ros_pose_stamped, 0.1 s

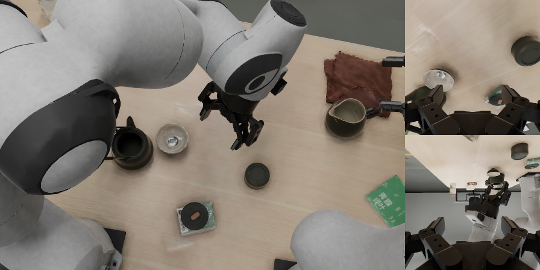R 397 -304 233, 1 96 -28, -100 1 0, 85. L 290 -4 115, -33 26 -91, -58 -81 -2, 85. Camera -57 -27 1050, 33 6 -94, 17 -99 0
right_pose: {position: {x: 0.3975, y: -0.3042, z: 0.2325}, orientation: {x: -0.561, y: 0.569, z: 0.422, w: 0.429}}
right_gripper: {position: 0.0847}
left_pose: {position: {x: 0.2897, y: -0.0039, z: 0.1147}, orientation: {x: -0.930, y: 0.298, z: 0.203, w: 0.074}}
left_gripper: {position: 0.0850}

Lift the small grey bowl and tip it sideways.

right_pose: {position: {x: 0.3976, y: -0.3044, z: 0.2324}, orientation: {x: -0.561, y: 0.569, z: 0.422, w: 0.429}}
right_gripper: {position: 0.0850}
left_pose: {position: {x: 0.2985, y: 0.0344, z: 0.1128}, orientation: {x: -0.925, y: 0.320, z: 0.195, w: 0.068}}
